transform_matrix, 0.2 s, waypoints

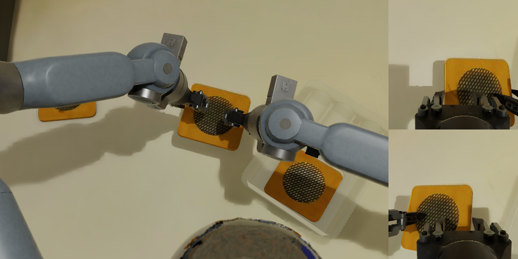R 499 -32 107, 42 24 -88, -9 -95 -31, 51. L 525 67 109, 22 -24 -95, -24 -95 19, 53. Camera 21 34 1128, 40 3 -91, 6 -100 0
right matrix: 0.904 -0.094 0.417 0.499 -0.210 -0.947 0.242 -0.032 0.372 -0.306 -0.876 0.107; gripper: 0.051
left matrix: 0.946 -0.239 0.220 0.525 -0.185 -0.953 -0.240 0.067 0.267 0.187 -0.945 0.109; gripper: 0.053

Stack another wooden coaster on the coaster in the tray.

right matrix: 0.882 -0.195 0.428 0.452 -0.292 -0.940 0.174 -0.095 0.369 -0.279 -0.887 0.110
left matrix: 0.935 -0.302 0.187 0.481 -0.246 -0.930 -0.272 -0.021 0.256 0.208 -0.944 0.111; gripper: 0.051
